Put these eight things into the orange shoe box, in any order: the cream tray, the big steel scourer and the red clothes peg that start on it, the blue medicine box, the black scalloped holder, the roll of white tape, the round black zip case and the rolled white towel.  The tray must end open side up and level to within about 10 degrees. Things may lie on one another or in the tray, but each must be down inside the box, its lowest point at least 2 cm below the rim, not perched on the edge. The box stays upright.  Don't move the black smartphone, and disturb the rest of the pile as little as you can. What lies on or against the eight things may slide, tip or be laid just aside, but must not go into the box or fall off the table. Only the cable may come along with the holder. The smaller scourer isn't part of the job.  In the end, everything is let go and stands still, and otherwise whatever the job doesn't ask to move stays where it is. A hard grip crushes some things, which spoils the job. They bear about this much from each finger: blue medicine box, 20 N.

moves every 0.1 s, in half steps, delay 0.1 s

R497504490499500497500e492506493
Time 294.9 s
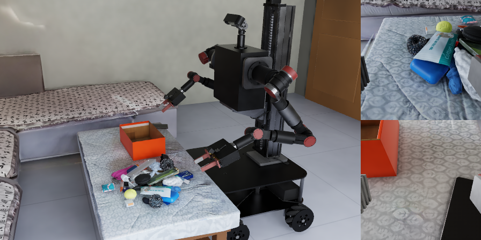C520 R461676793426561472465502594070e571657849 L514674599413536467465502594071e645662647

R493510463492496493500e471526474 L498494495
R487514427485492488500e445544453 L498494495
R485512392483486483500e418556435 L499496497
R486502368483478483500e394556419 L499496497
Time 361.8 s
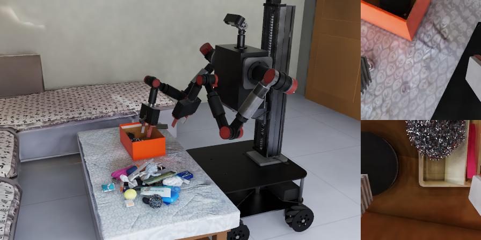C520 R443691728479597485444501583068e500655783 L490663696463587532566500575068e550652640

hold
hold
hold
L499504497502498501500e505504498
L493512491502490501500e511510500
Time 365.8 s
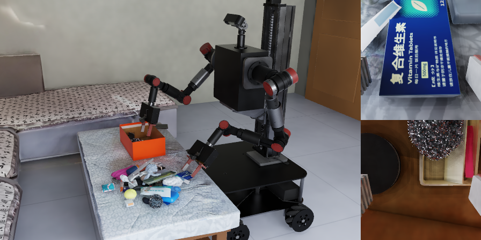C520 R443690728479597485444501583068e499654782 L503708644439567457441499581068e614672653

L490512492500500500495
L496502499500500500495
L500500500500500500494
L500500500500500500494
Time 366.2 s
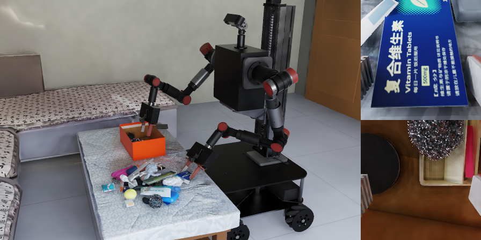C520 R443690728479597485444501583068e499654782 L502710643440567457441500581064e613672654

L500500500500500500494
L500500500500500500494
L500500500500500500494
L500500500500500500494
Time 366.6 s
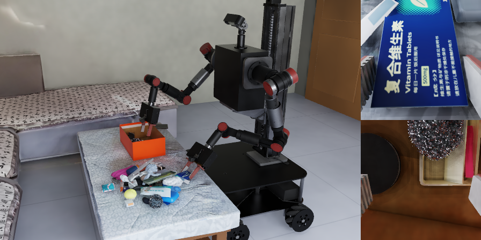C520 R443690728479597485444501583068e499654782 L502710643440567457441500581057e613672654

L500500500500500500494
L500500500500500500494
L500500500500500500494
L500500500500500500494
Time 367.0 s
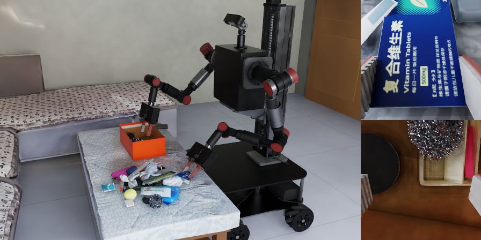C520 R443690728479597485444501583068e499654782 L502710643440567457441500581051e613672654

L500500500500500500495
L500500500500500500495
L500500500500500500507
L509498505
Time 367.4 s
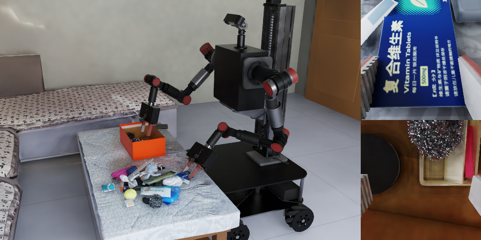C520 R443690728479597485444501583068e499654782 L502710643440567457441500581050e613672654

L518496513
L520496514
L514498509
L512490509
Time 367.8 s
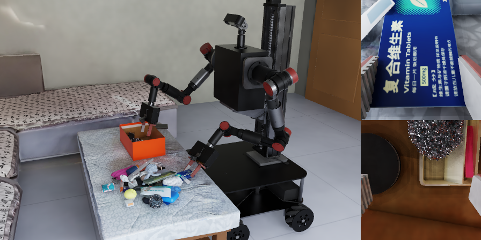C520 R443690728479597485444501583068e499654782 L504709645439567457442499581050e615671655

L515484510e513492527
L517480513e518492532
L510488508
L504486501
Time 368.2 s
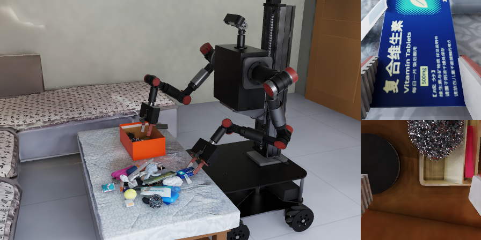C520 R443690728479597485444501583068e499654782 L507706647439567457442499581050e618670658

L500476500
L500472500
L500472500e499492530
L500484500e503492531
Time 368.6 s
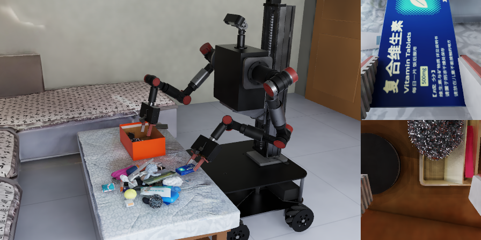C520 R443690728479597485444501583068e499654782 L507701647439567457442499581050e618670660

L501496503
hold
hold
hold
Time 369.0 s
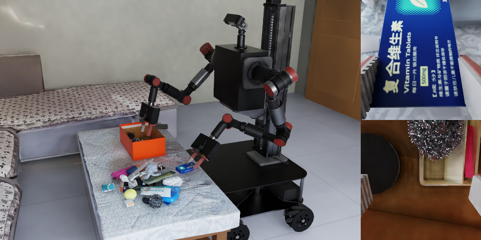C520 R443690728479597485444501583068e499654782 L507700647440567457442499581050e618669663

L498500499e496500500
L494504504501504496500e492502499
L488508510503510493500e485504494
L483512517504516491500e478506490
L477514521506522489500e475508486
L472512528507528488500e470508484
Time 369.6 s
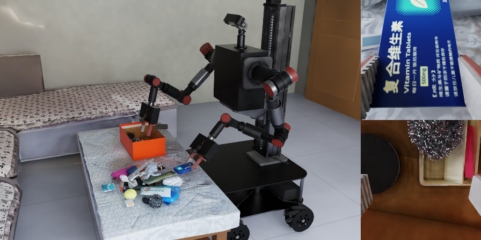C520 R443690728479597485444501583068e499654782 L505702650440571464450501586050e615670662

L469508535507532488500e463508479
L466504545508536490500e460508476
L464496550510542491500e458506475
L463488557508546495500e455506477
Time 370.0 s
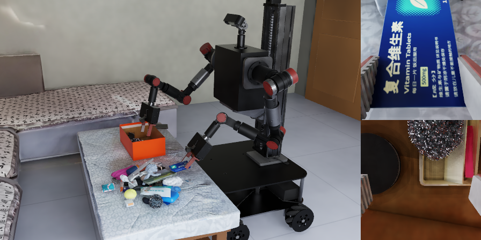C520 R443690728479597485444501583068e499654782 L498704659440578484474499596050e608671658

L465480564507550498500e454504474
L468472567506554500500e452502473
L472462568507554503500e452500475
L476454570506552507500e452498475
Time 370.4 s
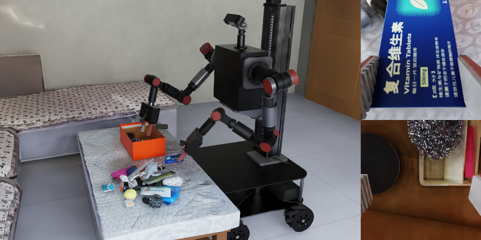C520 R443690728479597485444501583068e499654782 L492699673440579512512494599050e599672653

L482448570505552510500e456496475
L488446564506552513500e460496476
L494446560505548515500e463494479
L499448553503542514500e467494481
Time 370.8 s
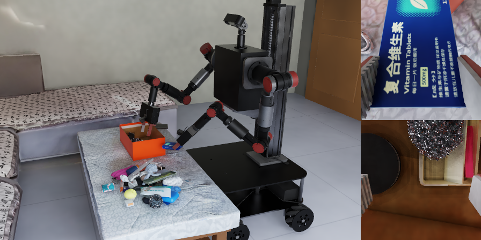C520 R443690728479597485444501583068e499654782 L489689687444573538550494587050e590671648

L503452544501536513500e470494484
L504460534502530511500e477494487
L503470525501522509500e485496490
L503482514500512506500e491498495
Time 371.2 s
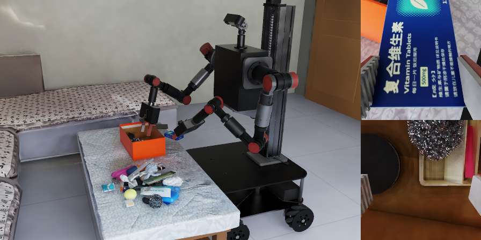C520 R443690728479597485444501583068e499654782 L489679695448568552570498571050e584670645

L500494504e499500497
hold
hold
hold
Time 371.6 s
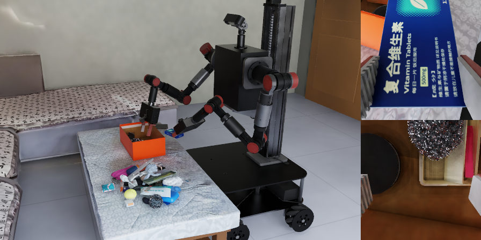C520 R443690728479597485444501583068e499654782 L489678696449567554572499569050e583670645

hold
R501498496500496500500e500500500
R509492488500486500500e494496498
R516484476500474500500e489490496
R524476466501462498500e482484491
R530468460501450498500e476478489
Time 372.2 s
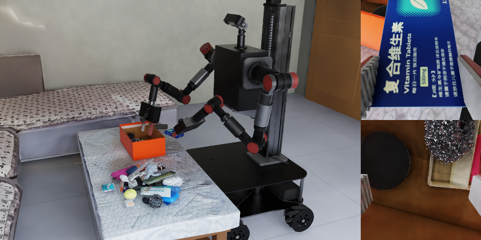C520 R445687724482597483433501575068e498653782 L489678696449567554572499569050e583670645

R538460457501440498500e472474489
R543456459501434498500e470470489
R547452462500428500500e470468489
R550450465498426499500e471466487
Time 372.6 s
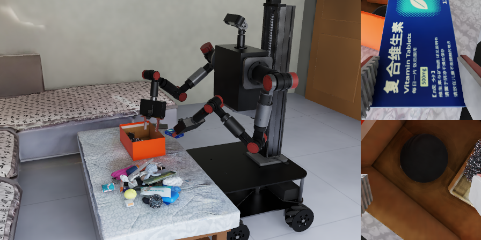C520 R454679716493597477407501536068e492647779 L489678696449567554572499569050e583670645

R551450472498424499500e471464487
R550450481499424502500e470462489
R548450486499428502500e472462489
R543454493497432501500e474464490
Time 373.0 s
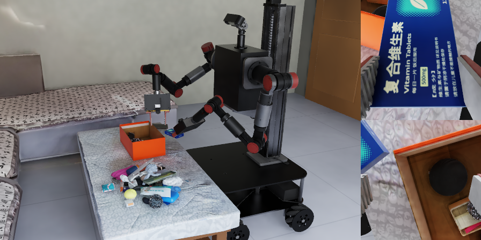C520 R465669710506597476402501480068e486640777 L489678696449567554572499569050e583670645

R539458498497438501500e478468491
R533464502498446499500e481470493
R526470504498456499500e485474494
R520478503500470500500e489482496
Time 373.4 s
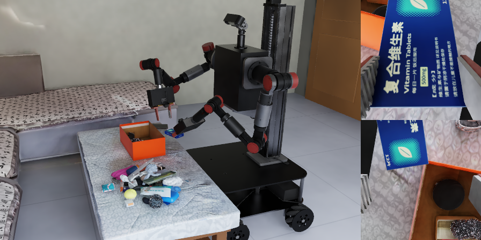C520 R473660710516596479420500440068e482633775 L489678696449567554572499569050e583670645

R510488502500482500500e494490498
R504496501500492500500e498498499
hold
hold
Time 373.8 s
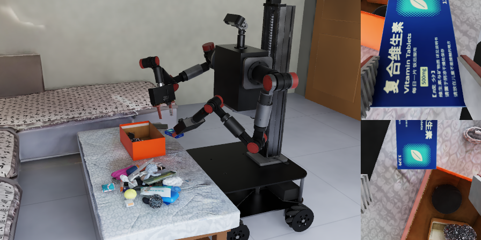C520 R475658710518596481427500431068e481632775 L489678696449567554572499569050e583670645

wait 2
R509546488497502501500e517528506
R531630469e549578518
R544646470498500499500e556584521
R528576487e532544512
